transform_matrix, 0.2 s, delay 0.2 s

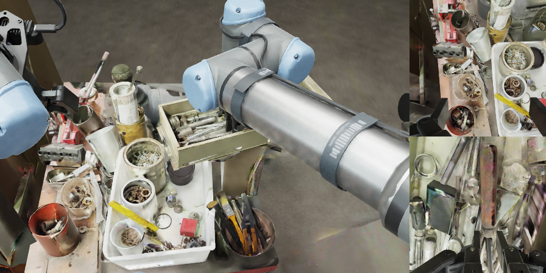R 501 -51 250, 0 0 -100, -84 -54 0, 20. L 368 308 417, 48 0 -88, 0 -100 0, 88. Camera -106 19 854, 69 0 -72, 1 -100 1
right matrix: 0.536 -0.844 -0.001 0.501 -0.844 -0.536 -0.003 -0.051 0.002 0.002 -1.000 0.250; gripper: 0.020
left matrix: 0.879 0.005 0.478 0.368 0.004 -1.000 0.004 0.308 0.478 -0.001 -0.879 0.417; gripper: 0.088

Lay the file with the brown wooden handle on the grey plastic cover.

right matrix: 0.536 -0.844 -0.001 0.504 -0.844 -0.536 -0.004 -0.055 0.003 0.003 -1.000 0.246
